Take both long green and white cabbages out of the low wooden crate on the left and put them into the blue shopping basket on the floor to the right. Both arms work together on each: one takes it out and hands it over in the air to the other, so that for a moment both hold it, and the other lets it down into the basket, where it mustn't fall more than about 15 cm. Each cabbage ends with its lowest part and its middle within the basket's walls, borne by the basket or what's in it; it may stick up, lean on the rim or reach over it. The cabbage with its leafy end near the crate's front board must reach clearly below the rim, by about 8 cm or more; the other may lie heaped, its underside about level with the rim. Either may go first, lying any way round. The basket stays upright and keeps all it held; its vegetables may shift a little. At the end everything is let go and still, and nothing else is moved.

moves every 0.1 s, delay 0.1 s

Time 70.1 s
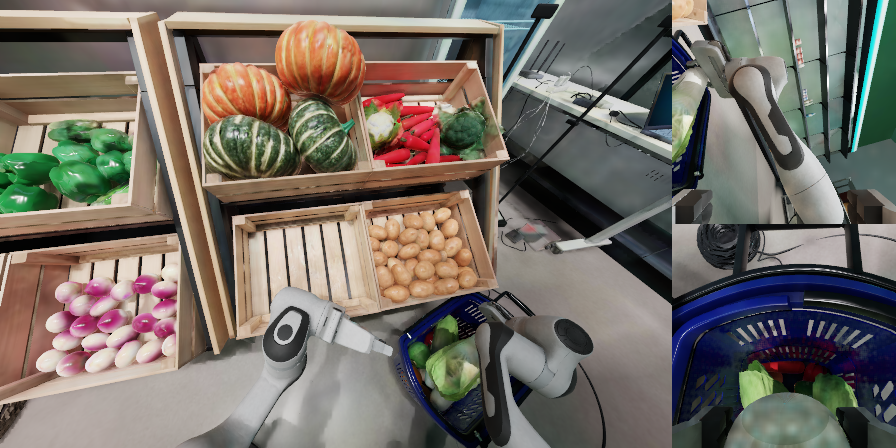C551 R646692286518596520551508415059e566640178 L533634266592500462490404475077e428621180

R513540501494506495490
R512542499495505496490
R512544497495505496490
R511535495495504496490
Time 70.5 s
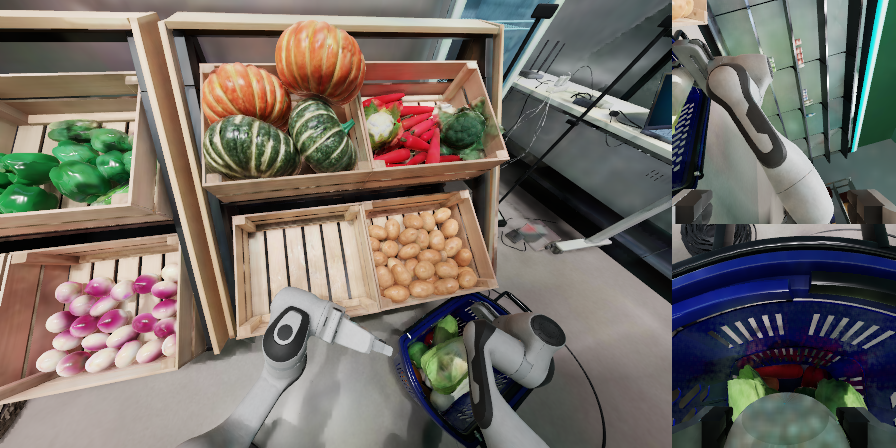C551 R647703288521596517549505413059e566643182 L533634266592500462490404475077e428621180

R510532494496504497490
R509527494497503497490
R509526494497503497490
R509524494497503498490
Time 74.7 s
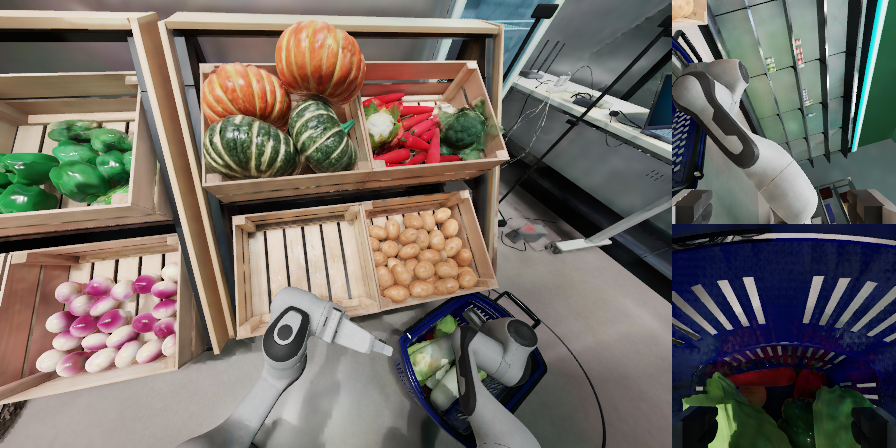C551 R650719287525596513546500411077e567647186 L533634266592500462490404475077e428621180

R478433484
R471427478
R465430471
R460435466
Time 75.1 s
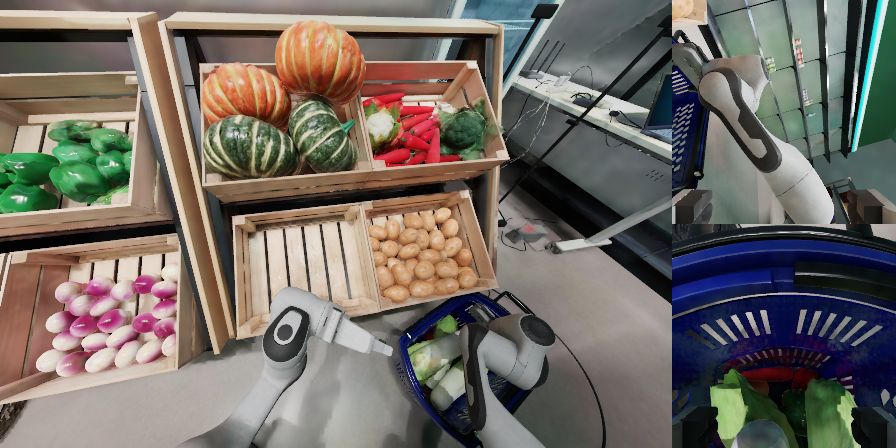C551 R647701285526596513546500411077e564642180 L533634266592500462490404475077e428621180

R459445463
R459453462
R465466466499499503500
R471477472499499503500
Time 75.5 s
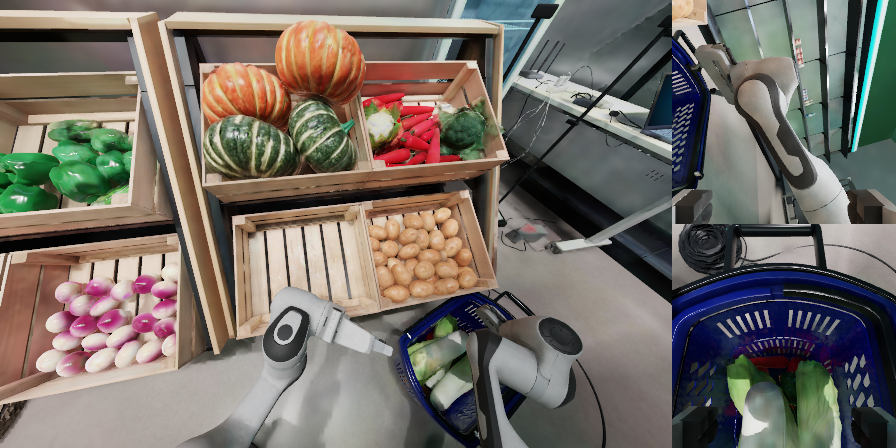C551 R639682278527595513546499411077e560634171 L533634266592500462490404475077e428621180

R479490479
R484499485
R488504489
R489505491
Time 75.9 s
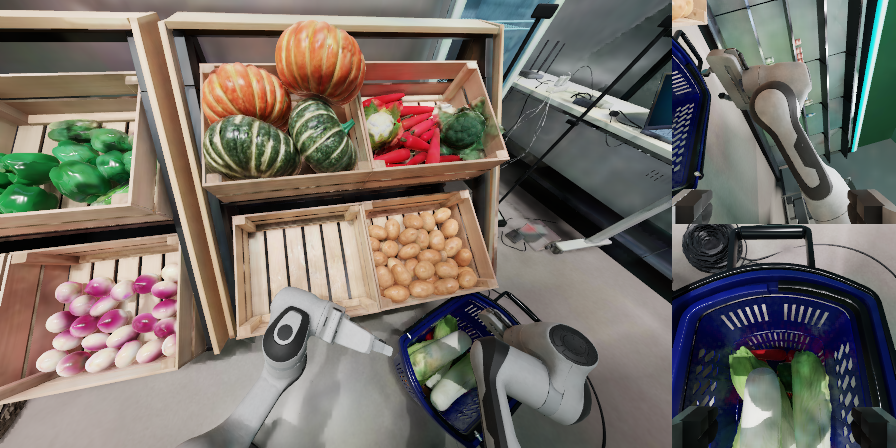C551 R635677274526596513546500411077e558630165 L533634266592500462490404475077e428621180

R489503492
R490502493
R490501493
R490501493
R490501493
R490501493
R491501493
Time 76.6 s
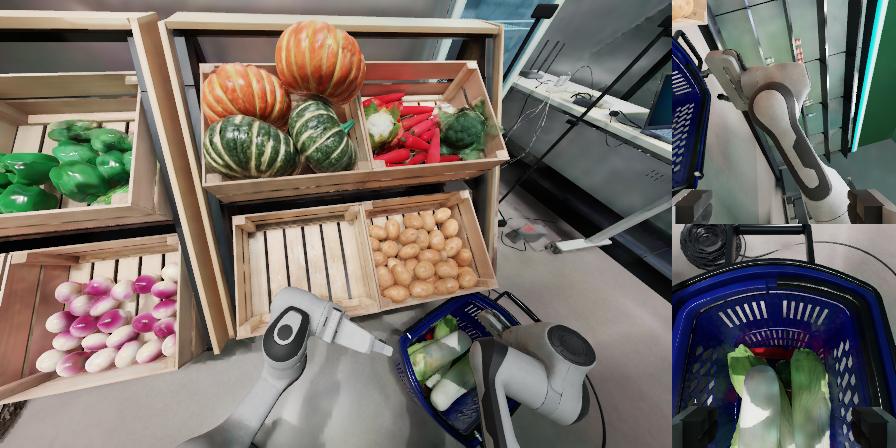C551 R634678274526596513546499411077e558630165 L533634266592500462490404475077e428621180

R493500494
R496499495
R498499497
hold
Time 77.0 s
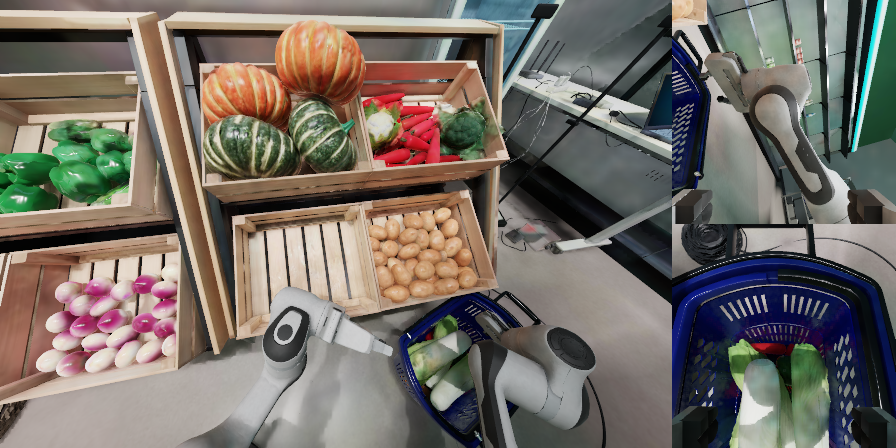C551 R632678272525596513546500411077e558629163 L533634266592500462490404475077e428621180

hold
hold
hold
hold
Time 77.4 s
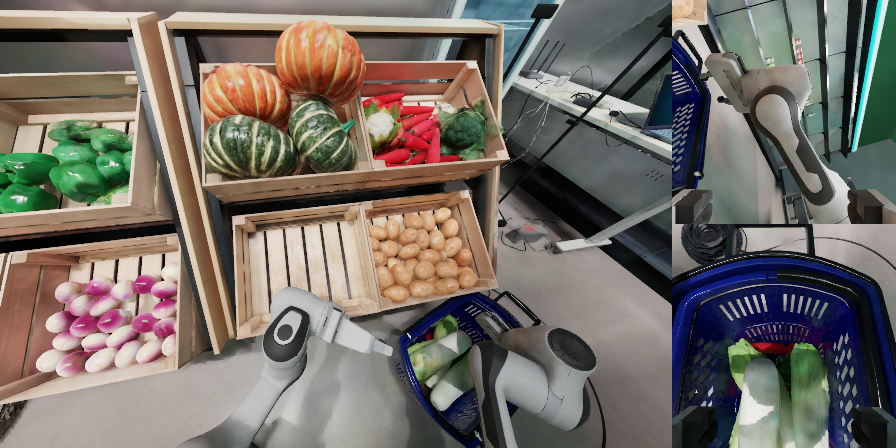C551 R632678272524596513546500411077e558629163 L533634266592500462490404475077e428621180

hold
hold
hold
hold
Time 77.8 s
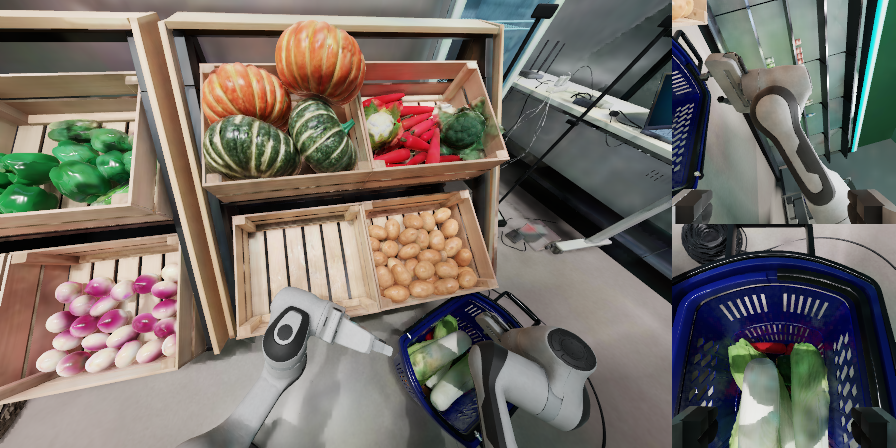C551 R632678272524596513546500411077e558629163 L533634266592500462490404475077e428621180

hold
hold
hold
hold
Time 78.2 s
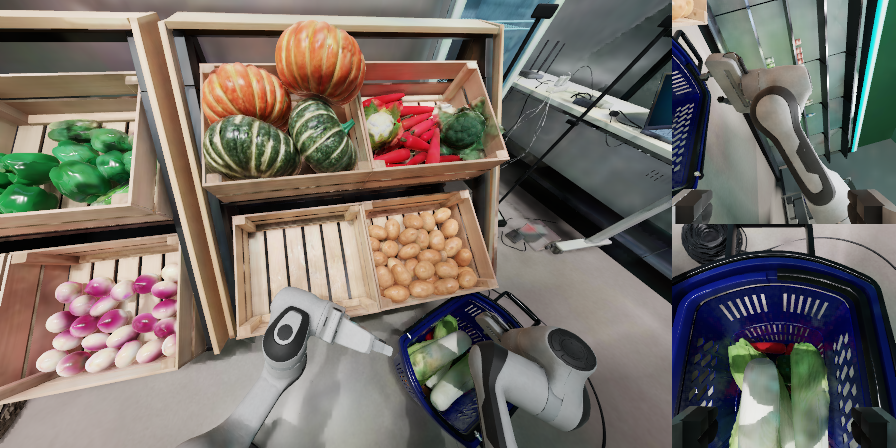C551 R632678272524596513546500411077e558629162 L533634266592500462490404475077e428621180

done
